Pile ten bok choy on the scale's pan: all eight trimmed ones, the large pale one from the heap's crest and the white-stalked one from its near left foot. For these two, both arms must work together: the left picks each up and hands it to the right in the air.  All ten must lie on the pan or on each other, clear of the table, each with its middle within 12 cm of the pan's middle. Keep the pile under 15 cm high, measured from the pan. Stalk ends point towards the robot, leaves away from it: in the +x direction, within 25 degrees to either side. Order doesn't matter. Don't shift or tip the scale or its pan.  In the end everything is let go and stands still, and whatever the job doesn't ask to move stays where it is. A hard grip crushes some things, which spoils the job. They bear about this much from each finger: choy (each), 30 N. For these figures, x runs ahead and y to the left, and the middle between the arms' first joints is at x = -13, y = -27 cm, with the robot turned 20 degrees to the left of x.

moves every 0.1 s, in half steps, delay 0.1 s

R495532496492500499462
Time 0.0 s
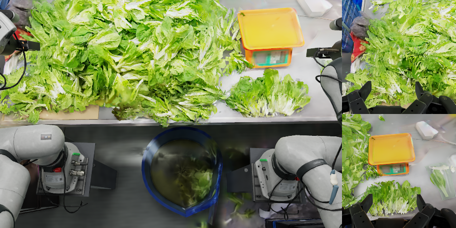C572 R635707373500589545600501497089e621654224 L372707380503589545600500495089e387655231

R490562492481498500462
R481608488466498500464
R475638486456496498475
R469662486450496498486
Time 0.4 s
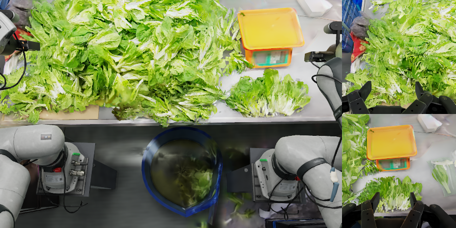C572 R634716371500593538600501497060e621651228 L372707380503589545600500495089e387655231

R466674487446496499500
R465680491444496499500
R466682493444498499500
R464680495446498497500
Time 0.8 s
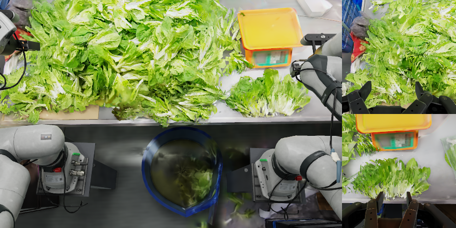C572 R630741367499599512600501500051e622638246 L372707380503589545600500495089e387655231

R463674498448498498500
R461658502458500499500
R461646504466500500500
R463620505479502500500
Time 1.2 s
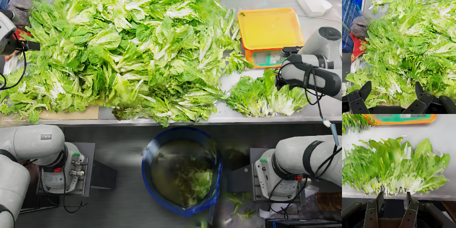C572 R625766363500599488600500503051e623628275 L372707380503589545600500495089e387655231

R463596503487502500500
R472558508494504500500
R480526510
R487504513
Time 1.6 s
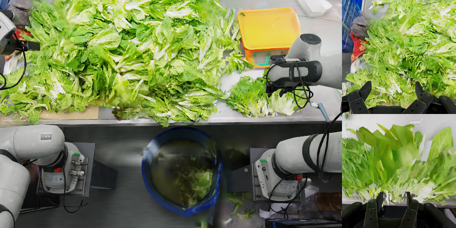C572 R622781362501598480600500504051e621628295 L372707380503589545600500495089e387655231

R489494513
R490492511
R489494509
R489494507
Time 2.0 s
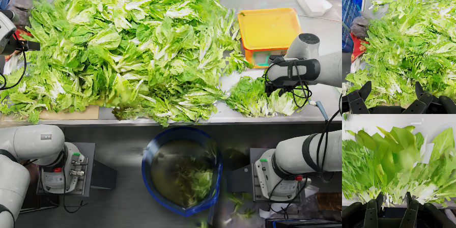C572 R621781363500598480600500503051e621628297 L372707380503589545600500495089e387655231

R492496504
R496498501
hold
hold
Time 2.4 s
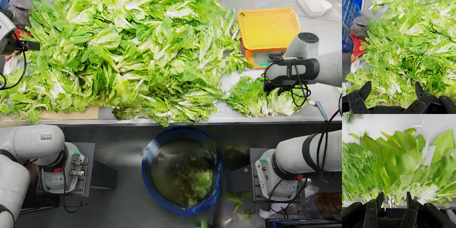C572 R620781364500598481600500502051e621628297 L372707380503589545600500495089e387655231

hold
R501516498
R501534496
R501556496
R502574492
R502574492
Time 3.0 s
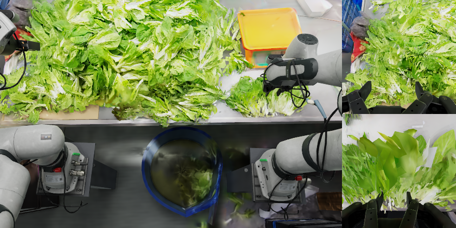C572 R620784364500598482600500501051e620629300 L372707380503589545600500495089e387655231

R502568492
R504548495
R503530499
R502516501
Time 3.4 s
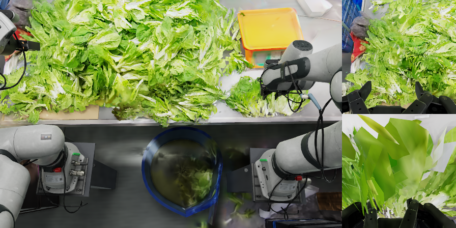C572 R620792363500598481600500499051e619631308 L372707380503589545600500495089e387655231

R502506501
R502504501500496500479
R503504499500496500479
R503504499500496500481
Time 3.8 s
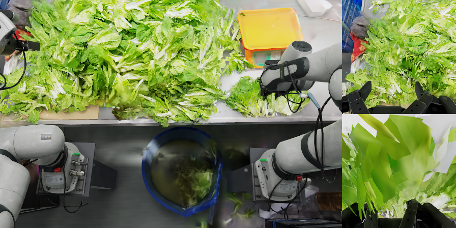C572 R620793363500598481600500500044e619631309 L372707380503589545600500495089e387655231

R503504499500496500492
R503504499
R503504499
R503504499
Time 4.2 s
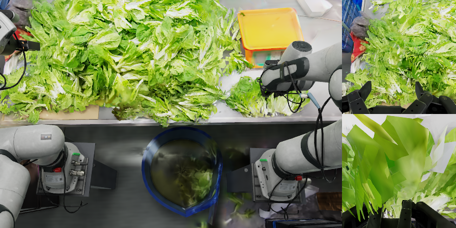C572 R620793363500598481600500500031e619631310 L372707380503589545600500495089e387655231

R503504499
R503504499
R503502499
hold
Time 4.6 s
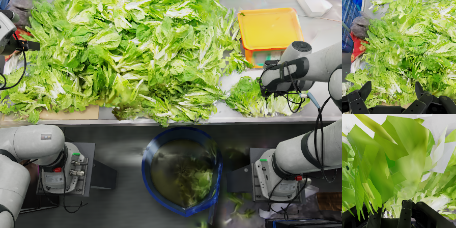C572 R620793363500598481600500501031e619631310 L372707380503589545600500495089e387655231

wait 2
R503478499
R503456499
R502414507500504500500
R500376513497508501500
R498338531497514501500
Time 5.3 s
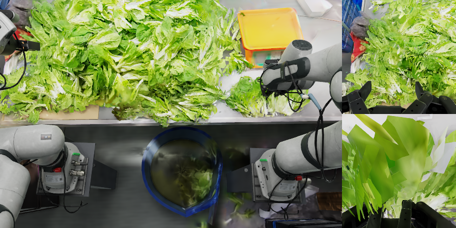C572 R620790364500598480600500503031e619630306 L372707380503589545600500495089e387655231

R498318544497520501500
R498330571496524499500
R498354592494526500500
R495400627492528499500
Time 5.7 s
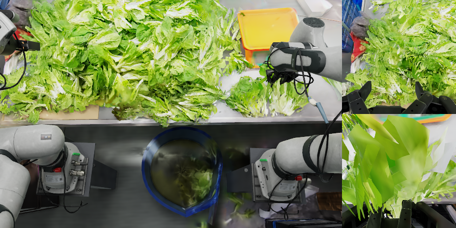C572 R619767372499598480600501496031e621628294 L372707380503589545600500495089e387655231

R490442653489530501500
R487478677487532502500
R484502690482532503500
R483512701480532502500
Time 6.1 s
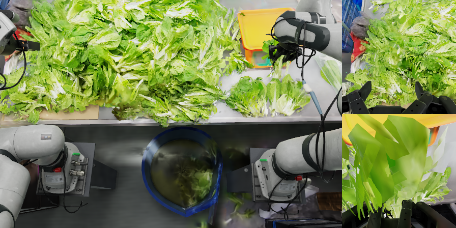C572 R618756393496598480599501485031e620630303 L372707380503589545600500495089e387655231

R484514705480530502500
R485514703482530503500
R486512699484530503500
R488524673486526504500
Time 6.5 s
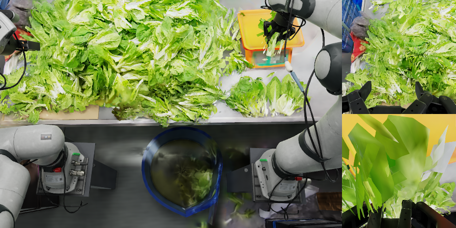C572 R616758421493597476596500473031e617640328 L372707380503589545600500495089e387655231

R490534648488522505500
R493544607491516503500
R493548573492512504500
R493530542492510504500
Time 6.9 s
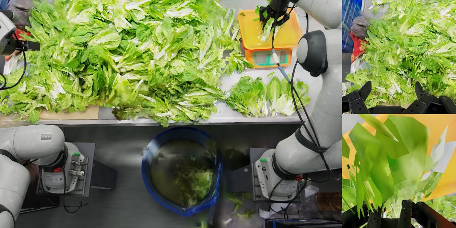C572 R615764441491596474594499466031e616655346 L372707380503589545600500495089e387655231

R493510521492508504500
R492490510494508504500
R494482504496508505500
R494480500496508505500
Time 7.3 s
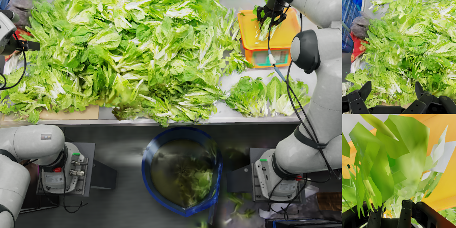C572 R615769445492596473594498466031e616661351 L372707380503589545600500495089e387655231

R495482496494508504500
R495486496496506505500
R496492499497504503500
hold
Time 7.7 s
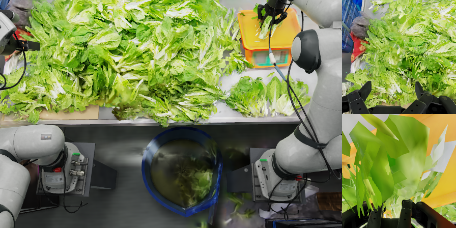C572 R614766445489595472593499463031e617661351 L372707380503589545600500495089e387655231

hold
R497504501
R497504501
hold
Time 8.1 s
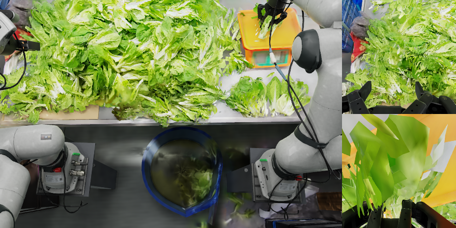C572 R614766445488595471593500462031e617661351 L372707380503589545600500495089e387655231

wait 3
R502512501
R501526503
R501532503
R503534505
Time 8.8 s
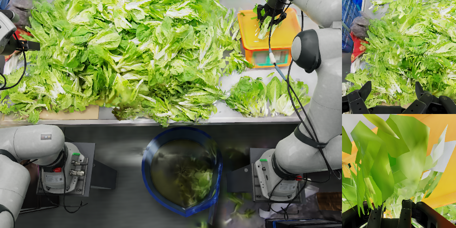C572 R614768445488595470593499462031e617662352 L372707380503589545600500495089e387655231

R502526507
R501518509
R501510511506500500513
R501506511506500500513
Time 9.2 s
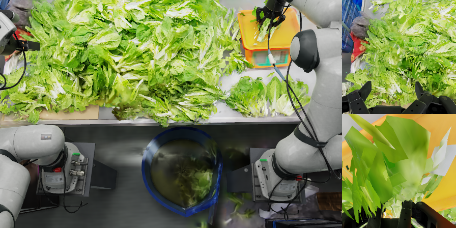C572 R614771444489594469593499462031e617664353 L372707380503589545600500495089e387655231

R501506511506500500511
R501504504
R501482503
R502458501
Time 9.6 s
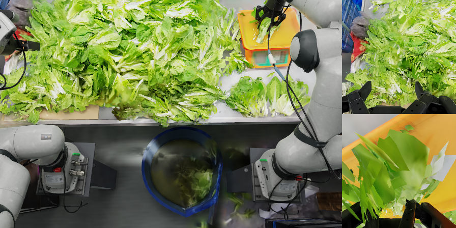C572 R614771446489595471593500462044e617664353 L372707380503589545600500495089e387655231

R511434485
R521414467500502500500
R541418425501502498500
R559430384503504497500
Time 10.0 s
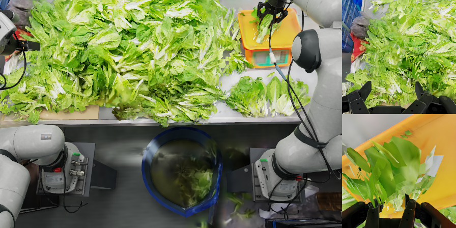C572 R615765447488596474592501461043e618660351 L372707380503589545600500495089e387655231

R573456341504504495500
R581476314508504494500
R586498294509502492500
R584510286511502493500
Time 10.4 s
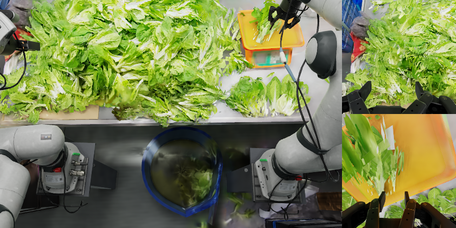C572 R625760432489597477590500457043e620647338 L372707380503589545600500495089e387655231

R581526284513502494500
R577536288515502494500
R576542291515502492500
R572544296517502493500
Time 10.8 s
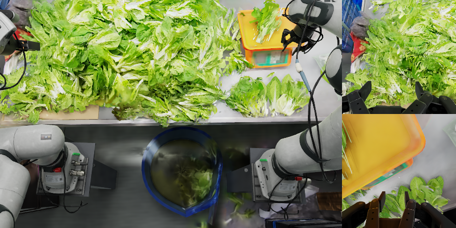C572 R639765406491598482588499452043e623635320 L372707380503589545600500495089e387655231

R569548306517500493500
R564550315516500495500
R554556341514498496500
R544562365511498497500
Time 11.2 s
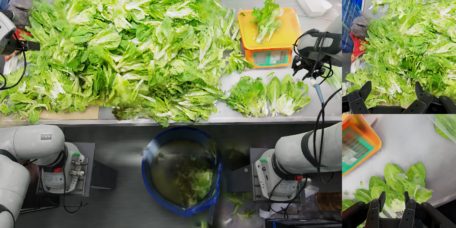C572 R651775380494599488586499449043e626630305 L372707380503589545600500495089e387655231

R530562402509494499500
R521562429505494497500
R511540459503492499500
R505522478503492499500
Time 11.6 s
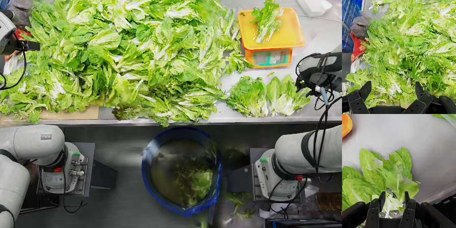C572 R656785366495600492585500448043e628629302 L372707380503589545600500495089e387655231

R504508493502494501500
R503500497
R503498497
R503498497
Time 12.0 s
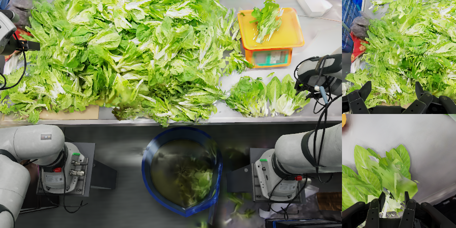C572 R656787364496600492586499448043e628630303 L372707380503589545600500495089e387655231

R501498496
hold
hold
hold
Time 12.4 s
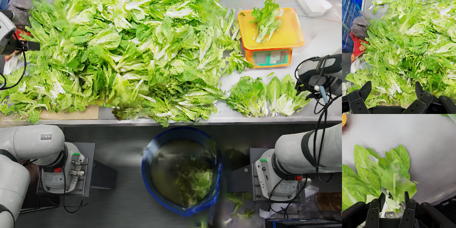C572 R657787364496600492586500450043e628630303 L372707380503589545600500495089e387655231

hold
hold
hold
hold
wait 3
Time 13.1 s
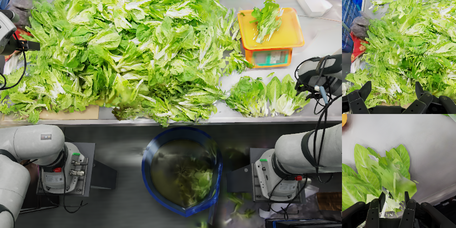C572 R656787364495600493587500450043e628630303 L372707380503589545600500495089e387655231

hold
hold
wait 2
R502518501
R504536501
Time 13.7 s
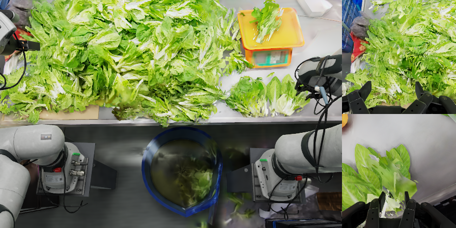C572 R656786364495600493586501450043e628630303 L372707380503589545600500495089e387655231

R505558504
R508578502
R505580504
R505574504495498496500
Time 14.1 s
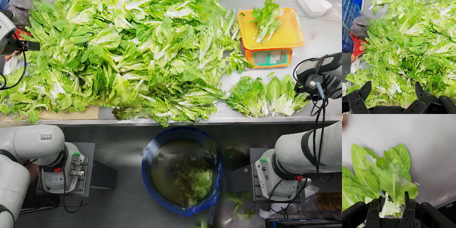C572 R656791363494600495586502449043e628631308 L372707380503589545600500495089e387655231

R506554508495498496500
R506536513
R506522515
R504514514
